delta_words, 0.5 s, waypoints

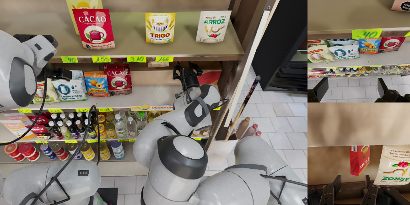R 141 696 781, -17 -16 97, -98 1 -17, 48. L -351 565 539, 1 86 52, 100 0 -2, 88. Camera 872, 0 80 61, 100 0 0

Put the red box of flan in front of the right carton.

R left 13 down 4 away 62 tipaway 1 ccw 12 tipleft 1 close 1 L left 12 up 74 away 10 tipaway 15 cw 21 tipright 10
